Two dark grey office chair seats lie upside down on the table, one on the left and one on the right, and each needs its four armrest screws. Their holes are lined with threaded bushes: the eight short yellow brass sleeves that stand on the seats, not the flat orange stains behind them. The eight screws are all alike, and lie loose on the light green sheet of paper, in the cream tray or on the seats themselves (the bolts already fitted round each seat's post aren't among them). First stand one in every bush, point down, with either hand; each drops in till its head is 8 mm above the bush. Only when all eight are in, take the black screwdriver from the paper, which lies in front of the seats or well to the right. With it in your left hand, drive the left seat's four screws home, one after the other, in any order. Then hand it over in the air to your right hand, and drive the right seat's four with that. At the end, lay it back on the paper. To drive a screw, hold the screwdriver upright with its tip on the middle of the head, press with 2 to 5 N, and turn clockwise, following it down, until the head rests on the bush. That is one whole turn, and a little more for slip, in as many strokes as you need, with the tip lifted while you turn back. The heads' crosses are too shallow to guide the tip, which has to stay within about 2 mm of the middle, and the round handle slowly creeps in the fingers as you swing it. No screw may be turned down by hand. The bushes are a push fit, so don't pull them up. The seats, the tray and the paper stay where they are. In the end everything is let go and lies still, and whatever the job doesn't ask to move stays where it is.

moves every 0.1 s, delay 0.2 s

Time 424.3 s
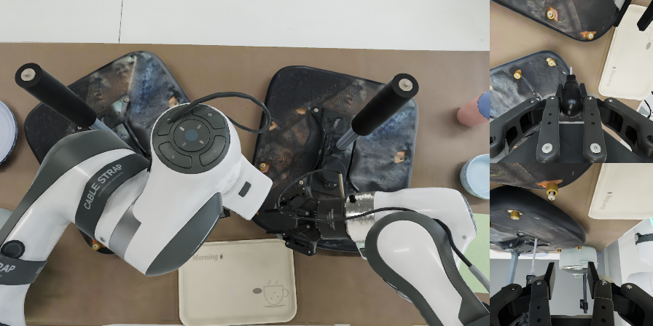C581 R515669240418557495506500400040e598580140 L490656256500600496519496402026e421588162

R481505508 L513498483505508499490
R482505508 L512498486505507499490
R483504508 L511497488504506500490
R486504508 L509496494504505500490
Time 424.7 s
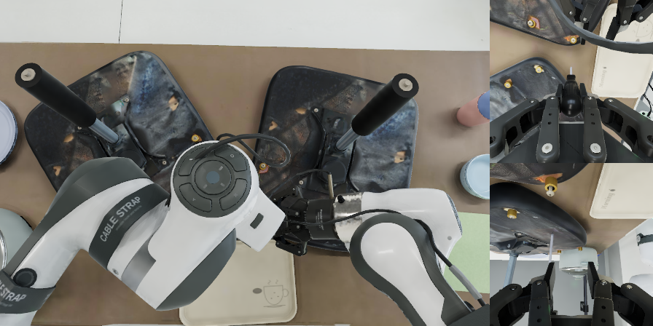C581 R510670240419558495506500400040e597580141 L494656248499600496511496401026e420586157

R487503509 L508496497504504499490
R489503509 L507497499504503499490
R489503508 L508497498505503499490
R488504508 L509497497505503499490
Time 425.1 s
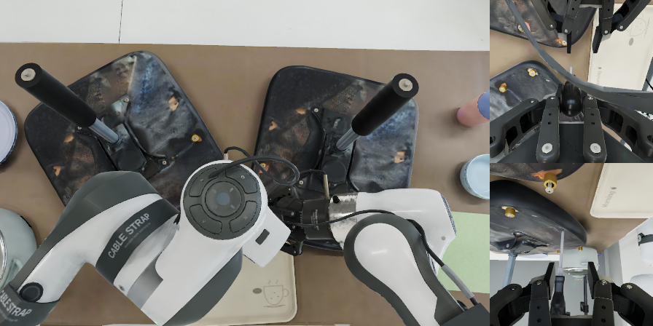C581 R509670240419558495506500400040e597580142 L496657244499600496508496400026e419585155

R488504508 L509496498505502499490
R489503508 L508496499504502499490
R490503508 L507496500504501499490
R491503508 L506496502504501499490
